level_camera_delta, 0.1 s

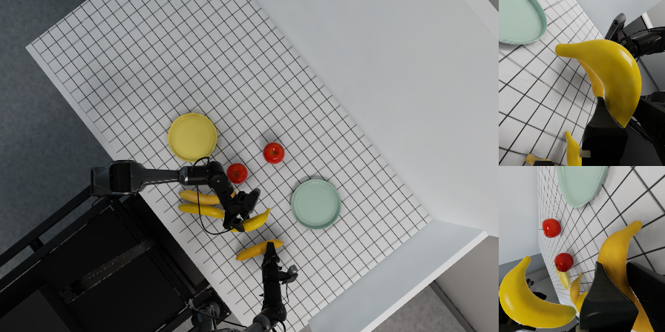R 73 1292 -235, 0 55 83, -10 83 -55, 35. L -19 1194 -142, 37 60 -71, -34 -63 -70, 41. Camera 1368, 0 100 4, 100 0 0

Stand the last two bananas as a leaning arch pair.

R501498501500500499485 L510508476485499506482
